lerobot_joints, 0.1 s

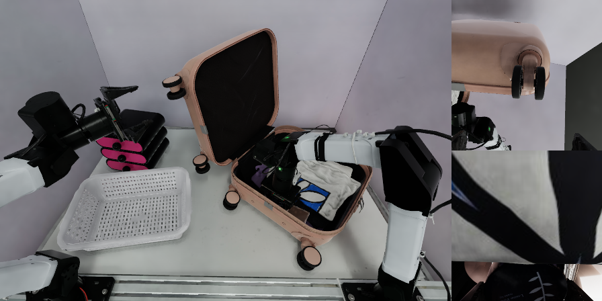R joints 44 111 82 -62 2 85, 259 -163 67, -1 -4 -100, -66 -75 3, 60. L joints -13 59 45 20 34 -105, 314 232 389, 67 -73 10, 8 21 98, 88. Camera -174 15 670, 75 0 -66, 1 -100 2
{"right_j1.pos": 43.8, "right_j2.pos": 111.2, "right_j3.pos": 82.1, "right_j4.pos": -62.4, "right_j5.pos": 2.0, "right_j6.pos": 84.7, "right_grip.pos": 66, "left_j1.pos": -13.2, "left_j2.pos": 59.3, "left_j3.pos": 45.5, "left_j4.pos": 19.8, "left_j5.pos": 34.1, "left_j6.pos": -105.0, "left_grip.pos": 96}

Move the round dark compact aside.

{"right_j1.pos": 43.7, "right_j2.pos": 110.8, "right_j3.pos": 82.8, "right_j4.pos": -63.1, "right_j5.pos": 2.1, "right_j6.pos": 84.6, "right_grip.pos": 61, "left_j1.pos": -13.2, "left_j2.pos": 59.3, "left_j3.pos": 45.5, "left_j4.pos": 19.8, "left_j5.pos": 34.1, "left_j6.pos": -105.0, "left_grip.pos": 96}
